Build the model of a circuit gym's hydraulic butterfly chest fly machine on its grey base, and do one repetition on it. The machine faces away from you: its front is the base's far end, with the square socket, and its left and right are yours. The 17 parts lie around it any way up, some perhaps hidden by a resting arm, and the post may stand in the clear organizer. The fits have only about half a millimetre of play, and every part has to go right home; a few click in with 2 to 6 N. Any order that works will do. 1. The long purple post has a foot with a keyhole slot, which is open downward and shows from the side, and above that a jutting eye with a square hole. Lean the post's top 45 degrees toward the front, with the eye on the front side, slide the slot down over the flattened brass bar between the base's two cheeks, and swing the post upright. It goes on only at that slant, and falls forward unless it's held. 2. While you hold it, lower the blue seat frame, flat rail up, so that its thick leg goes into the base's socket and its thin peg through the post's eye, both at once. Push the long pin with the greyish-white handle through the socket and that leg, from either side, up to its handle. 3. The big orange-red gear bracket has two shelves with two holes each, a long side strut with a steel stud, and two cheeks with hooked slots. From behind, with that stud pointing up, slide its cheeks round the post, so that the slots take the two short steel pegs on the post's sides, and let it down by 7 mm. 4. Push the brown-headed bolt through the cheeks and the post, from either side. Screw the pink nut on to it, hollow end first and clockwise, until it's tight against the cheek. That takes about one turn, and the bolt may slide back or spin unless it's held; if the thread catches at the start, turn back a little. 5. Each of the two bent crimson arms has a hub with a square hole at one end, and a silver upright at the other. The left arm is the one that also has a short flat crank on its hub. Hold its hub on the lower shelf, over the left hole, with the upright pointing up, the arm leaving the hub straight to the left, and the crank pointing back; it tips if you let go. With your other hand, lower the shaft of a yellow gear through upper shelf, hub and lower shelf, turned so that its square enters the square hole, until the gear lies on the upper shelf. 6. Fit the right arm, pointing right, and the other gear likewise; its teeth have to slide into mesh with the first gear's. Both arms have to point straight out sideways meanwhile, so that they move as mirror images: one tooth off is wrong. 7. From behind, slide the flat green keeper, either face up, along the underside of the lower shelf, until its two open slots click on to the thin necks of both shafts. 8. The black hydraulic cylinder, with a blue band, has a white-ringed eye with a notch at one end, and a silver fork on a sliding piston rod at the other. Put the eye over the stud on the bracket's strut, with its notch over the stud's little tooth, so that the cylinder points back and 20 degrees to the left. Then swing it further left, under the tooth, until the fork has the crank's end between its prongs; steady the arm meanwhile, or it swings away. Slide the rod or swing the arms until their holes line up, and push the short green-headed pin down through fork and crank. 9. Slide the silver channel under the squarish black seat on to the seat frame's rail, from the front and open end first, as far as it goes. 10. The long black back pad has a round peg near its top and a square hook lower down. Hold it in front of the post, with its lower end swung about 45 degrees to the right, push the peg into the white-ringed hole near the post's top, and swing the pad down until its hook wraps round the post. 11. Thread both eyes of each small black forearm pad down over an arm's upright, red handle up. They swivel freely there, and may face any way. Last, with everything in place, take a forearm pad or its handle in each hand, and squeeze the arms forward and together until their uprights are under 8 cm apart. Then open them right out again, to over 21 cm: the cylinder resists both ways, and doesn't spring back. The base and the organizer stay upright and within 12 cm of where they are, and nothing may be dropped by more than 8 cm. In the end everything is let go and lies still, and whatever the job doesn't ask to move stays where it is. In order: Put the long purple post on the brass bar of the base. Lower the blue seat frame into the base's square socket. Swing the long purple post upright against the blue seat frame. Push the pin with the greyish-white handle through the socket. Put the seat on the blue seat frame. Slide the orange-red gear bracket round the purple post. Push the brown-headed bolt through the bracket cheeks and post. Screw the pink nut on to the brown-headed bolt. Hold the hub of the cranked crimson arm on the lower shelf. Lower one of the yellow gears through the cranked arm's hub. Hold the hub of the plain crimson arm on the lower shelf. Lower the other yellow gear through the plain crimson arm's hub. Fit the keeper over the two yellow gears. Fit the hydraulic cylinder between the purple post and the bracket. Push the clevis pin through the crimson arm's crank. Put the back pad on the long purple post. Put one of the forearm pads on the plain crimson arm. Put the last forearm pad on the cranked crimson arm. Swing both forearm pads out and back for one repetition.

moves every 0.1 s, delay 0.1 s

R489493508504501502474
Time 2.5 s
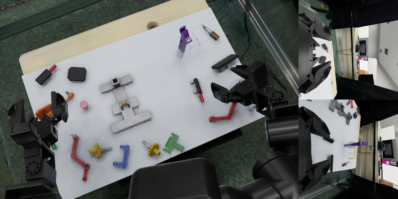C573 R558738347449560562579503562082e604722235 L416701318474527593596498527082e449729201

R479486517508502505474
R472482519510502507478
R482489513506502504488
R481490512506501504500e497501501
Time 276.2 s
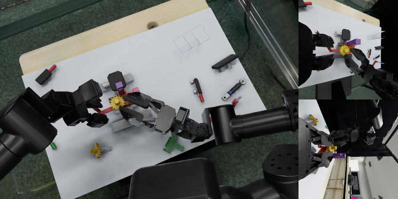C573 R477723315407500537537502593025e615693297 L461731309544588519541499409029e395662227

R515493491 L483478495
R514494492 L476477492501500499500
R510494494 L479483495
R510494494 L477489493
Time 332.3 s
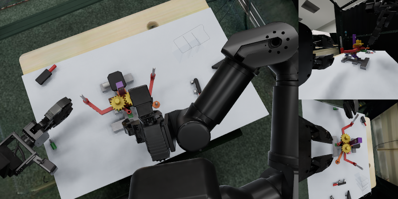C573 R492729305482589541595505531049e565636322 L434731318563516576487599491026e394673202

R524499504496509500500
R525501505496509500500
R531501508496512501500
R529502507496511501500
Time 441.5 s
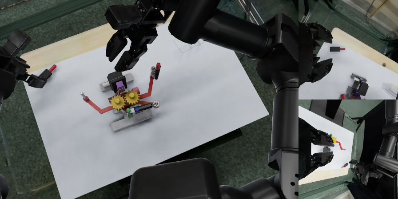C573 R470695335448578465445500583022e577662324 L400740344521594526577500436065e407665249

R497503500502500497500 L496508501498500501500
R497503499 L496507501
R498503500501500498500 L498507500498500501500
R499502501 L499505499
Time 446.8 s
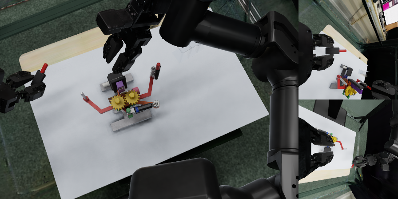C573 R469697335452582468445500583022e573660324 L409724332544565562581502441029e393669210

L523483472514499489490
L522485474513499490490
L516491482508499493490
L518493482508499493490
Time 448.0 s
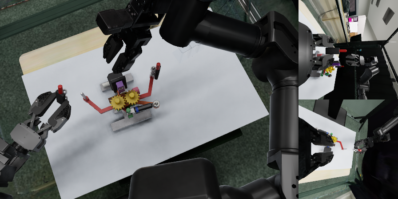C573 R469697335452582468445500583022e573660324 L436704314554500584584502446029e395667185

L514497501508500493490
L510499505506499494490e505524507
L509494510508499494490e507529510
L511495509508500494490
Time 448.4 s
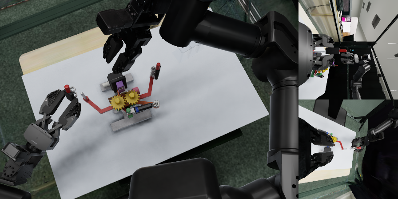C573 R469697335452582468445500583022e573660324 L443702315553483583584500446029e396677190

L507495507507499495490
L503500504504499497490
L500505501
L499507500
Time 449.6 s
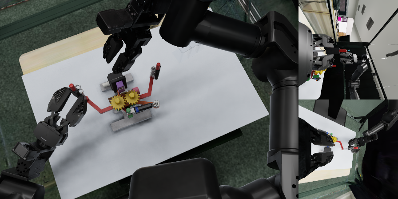C573 R469697335452582468445500583022e573660324 L445704318551473582585500447029e400688194

hold
L499504500
L499508500
L500508500499500500490
L500506500
L500505500
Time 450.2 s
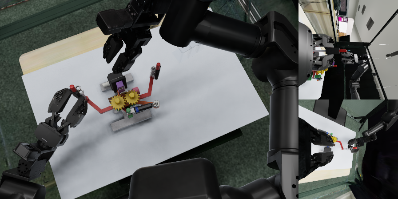C573 R469697335452582468445500583022e573660324 L445707318551474582585499447029e400689194

L500505500
L501505500
L500505500
L500505499
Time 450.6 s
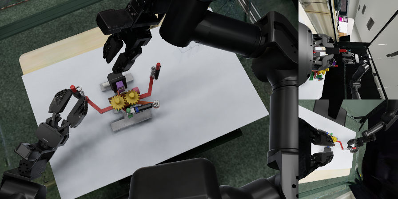C573 R469697335452582468445500583022e573660324 L445708318551474582585499447029e400690195

L500503500
hold
hold
hold
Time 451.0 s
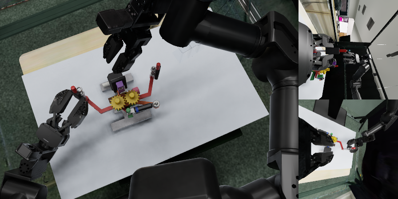C573 R469697335452582468445500583022e573660324 L445710318551474582585499447029e401691195

hold
L500506500
L500512500499500500490
L500510500
L500508500
L500509500499500501490
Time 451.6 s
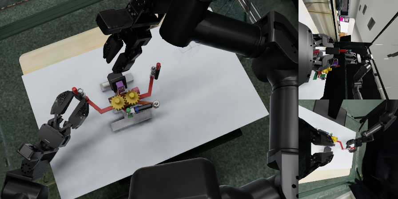C573 R469697335452582468445500583022e573660324 L445713318551475582585499447029e402692196

L500510500
L500506500
L500505500
L500504500
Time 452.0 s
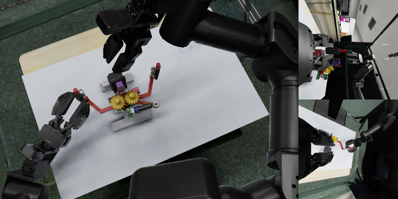C573 R469697335452582468445500583022e573660324 L445716318552476582585499447029e402694196

L500505500
L500504499
L500505499
L500505500
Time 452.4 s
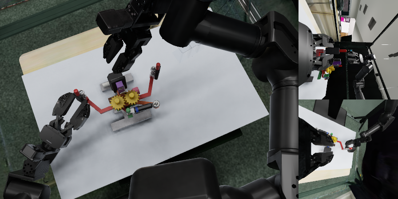C573 R469697335452582468445500583022e573660324 L445718318552476582585499447029e403695197

L500503500
L500502500
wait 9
L500505499499500499508
L500507499
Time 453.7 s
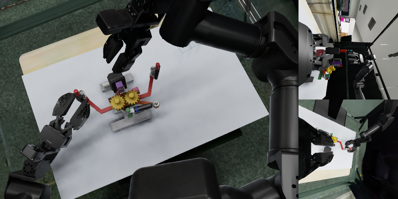C573 R469697335452582468445500583022e573660324 L445718318552476582585499447029e403695197

L501509499499500499500
L502510499
L503509498
L499501500
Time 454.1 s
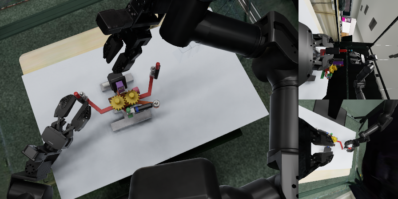C573 R469697335452582468445500583022e573660324 L445722318551476582584497447030e404697198

L499498501
L499499501
L499500500
hold
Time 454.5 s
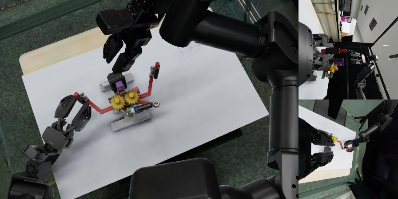C573 R469697335452582468445500583022e573660324 L445723318551476583585497447030e405698198

hold
hold
L500498500
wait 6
L500499500500500500514
L499500500500500500511
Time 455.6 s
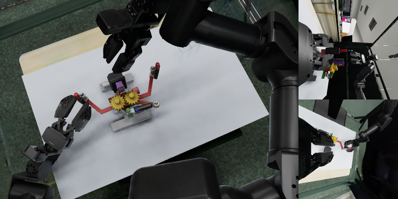C573 R469697335452582468445500583022e573660324 L445723318551476582585497447031e405698198

L499501500500500500508
L498500500
L498500500
hold
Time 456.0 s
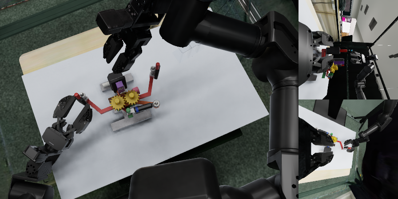C573 R469697335452582468445500583022e574660324 L445724318552476582584497446040e405698198

hold
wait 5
R514503503499501501514
R528506506498502503514
R531507507497502504510
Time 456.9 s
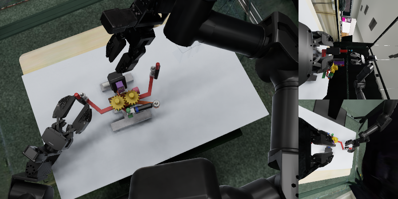C573 R473697336451581468446500584029e577661324 L445724318551476582584497447040e405698198

R530507505497501505500
R532507506497501505500
R531507506497501504500
R530506505497501504500
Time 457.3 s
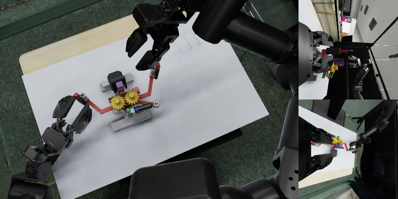C573 R486700340445576466448500585035e592665321 L445724318551476582584497447040e405698198

R531506505497501505500
R529507506497502504500
R517505503498501502500
R513503501499500502500
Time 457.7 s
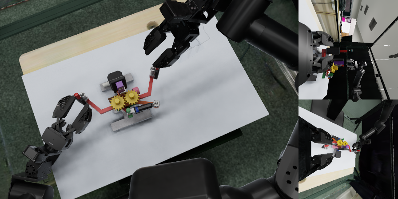C573 R498702343440572465450501587035e604668316 L445724318551476582584497447040e405698198

R515502502498500503500
R516504503
R512503502499501501500
R509502501499500502500
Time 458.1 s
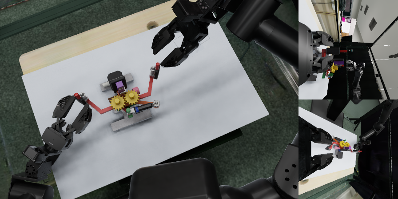C573 R504703344438569464451501587035e608668313 L445724318551476582584497447040e405698198

R507501501
R506502501
R505501501499501501500
R505501501
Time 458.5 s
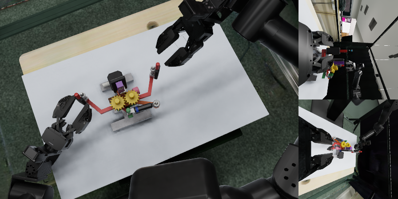C573 R506704345437568463450501587035e611668312 L445724318551476582584497447040e405698198

R506501501
R505501501
R502501500
hold
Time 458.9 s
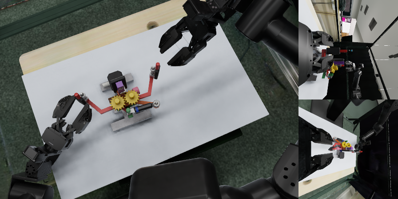C573 R508704345436568463451501587035e612668311 L445724318551476582584497447040e405698198

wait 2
R495505496499499501493 L500498500501499499500
R490509494500498500493 L500496499503499499500
R490511494500498499495 L500497499
R492508494 L500499499502500499500
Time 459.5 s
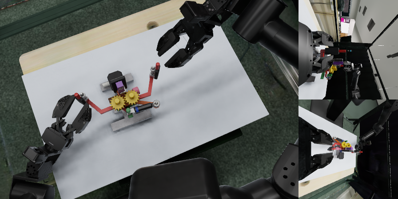C573 R506707344436567462450501587030e611669311 L444722318550473582585498447040e406699198

R495505496
R496505497
R496506497
R496506496
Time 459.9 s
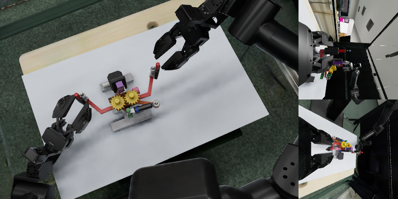C573 R504709343437567462450501586029e610670312 L444722317550472582585498447040e406700199

R496505496
R495505497
R495505497
R497504497
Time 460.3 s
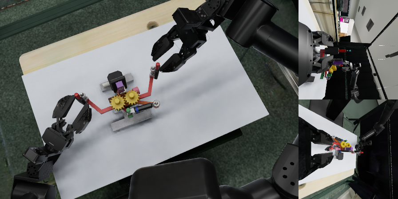C573 R502710342437567462450501586029e609671312 L444722317550472582585498447040e406700198

R499502498500500500471 L500500500500500500460
R500502499500500500471 L500500500500500500460
R500501499500500500481 L500500500500500500469
R500500499500500500490 L500500500500500500471
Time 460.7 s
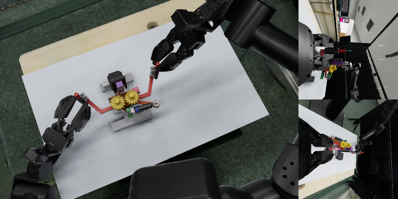C573 R502711341437567462450501586012e609672312 L444722317550472582585498447029e406700198

R500500499500500500490 L500500500500500500471
R500501499500500500490 L500500500500500500471
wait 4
R498500501 L500500502
R496500502 L501500505500501500490
R495500504 L501500507
R495500504 L502500508500502500490
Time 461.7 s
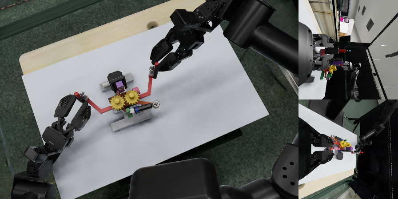C573 R501711342437567462450501586012e608672313 L444722318551471581585498447029e406700199

R493500505 L502500508500503500490
R493501505 L502500509
R492501505 L503500510500503500490
R492500504 L504500510500503500490
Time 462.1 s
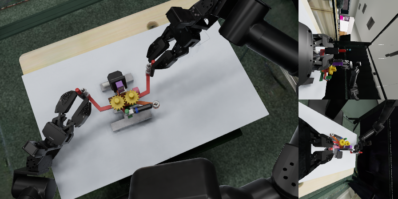C573 R499711343436567462450501586012e606672314 L445722321553471580583498444029e407701202

R491500504 L504500511500503501490
R491500504 L505500511500503500490
R490501504 L505500511499503500490
R489501504 L506500511499504500490
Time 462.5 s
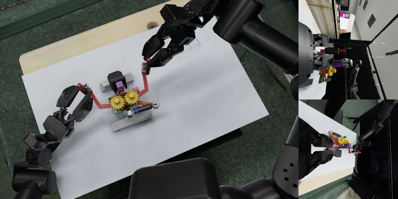C573 R494711345436567462450501586012e602673316 L447722326557471577580498440029e408703206

R489500504 L507500511500504500490
R489500503 L507500511500503500490
R489500503 L508500511500503500490
R488500502 L508500510500504501490
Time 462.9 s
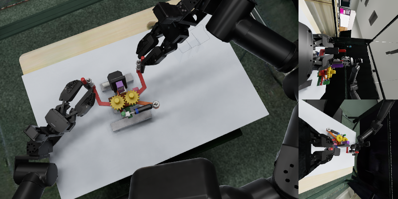C573 R490711346437567462450501586012e597673317 L449722330560471574577498437029e410704211

R488500501 L508501510500504500490
R488500501 L508501510500503500490
R489501501 L509501509499503500490
R489501501 L509501508499503501490
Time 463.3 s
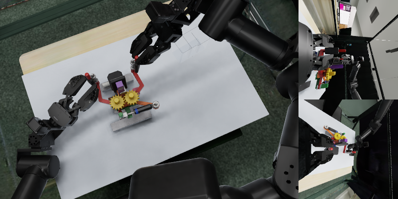C573 R485711347437567462449501586012e593674319 L452722334564471571574498433029e412705215

R490500500 L509501507500503500490
R490500500 L509501507500503500490
R491501499 L508502506500503500490
R492501499 L507501505
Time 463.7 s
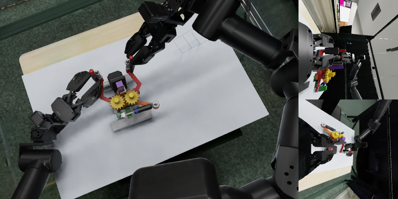C573 R481711346437567462449501586012e590674320 L455722336567471569571498430029e413706219

R495501500 L505502504499502500490
R495501500 L505502503
R495501500 L505502503499502501490
R496501499 L505502503
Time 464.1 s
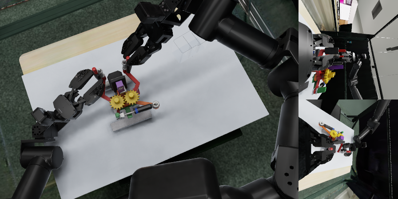C573 R478710346437567462449501586012e588674320 L457722338569471567569498428029e414707221

R496501500 L505502503e504504502
R495501499 L505502503500501500490e505504502
R496501499 L503502501
L501502501
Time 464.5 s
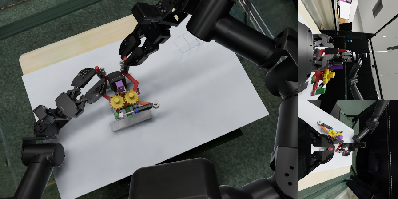C573 R477710345436567462450501586012e587674321 L459722339570471566568498427029e415707222

L500502500
L500502500
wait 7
R503501501 L499501499
R505501502 L497501498499499500490
R507500502 L494501496499498500490
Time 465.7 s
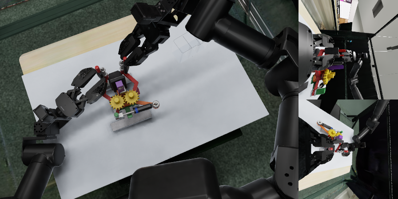C573 R477710346437567462450501586012e587674321 L459722339570471566568498427029e415707222

R508500502 L494501495
R509500501 L494500495500498500490
R509500501 L493500494500497500490
R510500500 L492500493500497500490
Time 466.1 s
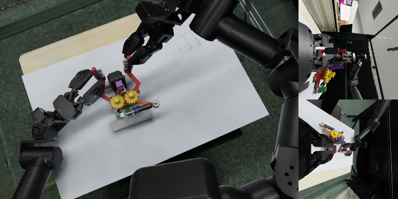C573 R480711347437568462450501587012e589674320 L456722337567472568571498429029e414707219

R511500500 L492500492500497500490
R512500500 L492500492500497500490
R511500499 L492500491500497500490
R512500498 L492500490501497500490
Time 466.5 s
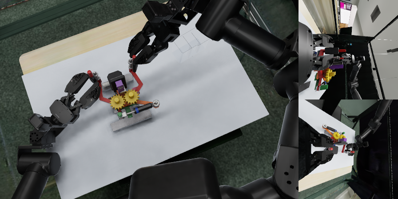C573 R484711347437568462450501587012e592673319 L453722335564472571574498433029e412706215

R512500498 L493500490501497500490
R513500497 L493500490500497500490
R512499497 L493500489499497500490
R512499496 L494500488500497500490
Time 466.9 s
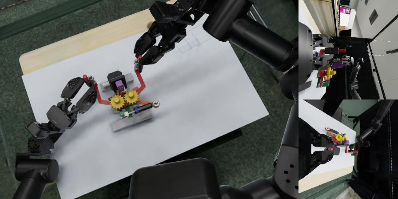C573 R489711347437568463450501587012e597673318 L449722331561472574577498436029e411705211

R512499495 L494499488500497500490
R511499495 L495499488500497499490
R511499495 L496499488500497499490
R510499494 L497499489500497500490
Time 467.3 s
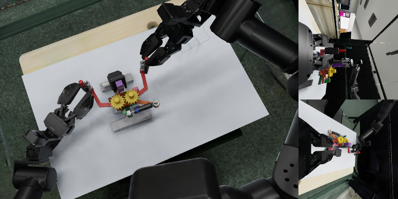C573 R493711346437568463450501587012e600673316 L447722327557472577580498440029e409704207

R509499494 L497499489
R508499494 L498499490501498500490
R507499494 L499499491
R505499495 L500499494500499499490
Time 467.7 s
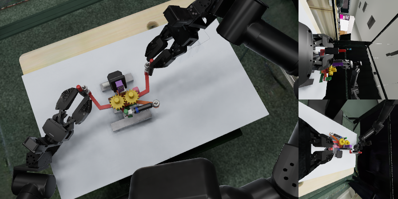C573 R498711344437568462450501587012e605672314 L445722323554472579582499443029e408702203

R504499496 L500499495
R504499496 L500499494500498500490
R504499496 L500499494
R504499496 L500499493
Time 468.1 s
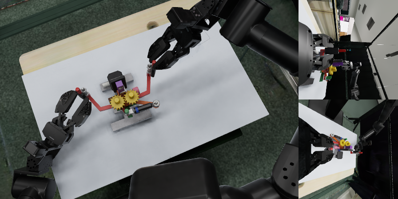C573 R499711343437568462450501587012e607672313 L445722321552472581584498445029e407701201

R504499495 L500499494500499499490
R503499496 L500499496e502502493
R501499498 L501499498
hold
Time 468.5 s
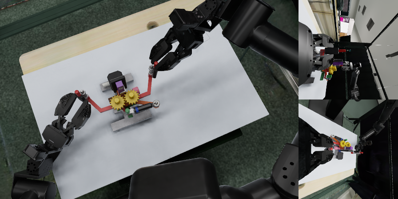C573 R501711342437568462450501587012e608672313 L445722319551472581585498447029e407701199

hold
hold
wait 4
R500500500500500500516 L500500500500500500516
R500500500500500500516 L500500500500500500516
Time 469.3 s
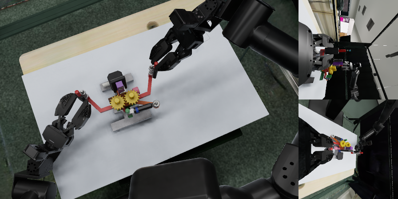C573 R501711342437568462450501586012e608672313 L445722319551472581584498446029e408702198

R500500501500500500513 L499500499500500500513
R500499501500500500506 L499499499500500500506
R505493505 L494499493
R510488507 L490498487
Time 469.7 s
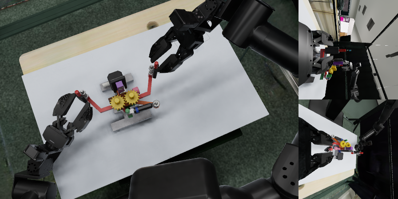C573 R501711342437568461449502586026e608672313 L445722319551472581584497446043e407701198

R512484511 L487498484
R512483511 L488498484
R511480510 L486493481
R509479508 L485489479
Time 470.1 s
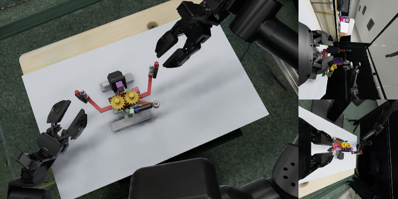C573 R506706344437568461449503586026e610670312 L441722312551472581584497446043e406698194

R507481507 L486489482
R505485506 L490491486
R504486506 L494495493
R504487505 L497498498
